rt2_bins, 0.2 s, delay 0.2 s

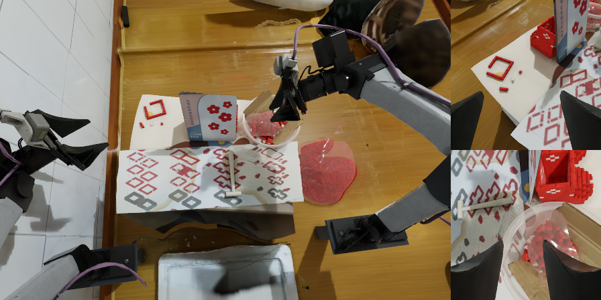R 344 -145 166, 1 86 -51, 96 -15 -23, 44. L 322 333 198, 58 -80 -14, -81 -59 1, 86. Camera 46 25 741, 33 -4 -94, -12 -99 0

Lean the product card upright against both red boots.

0 128 128 128 128 128 128 125 128 128 128 128 128 128 0
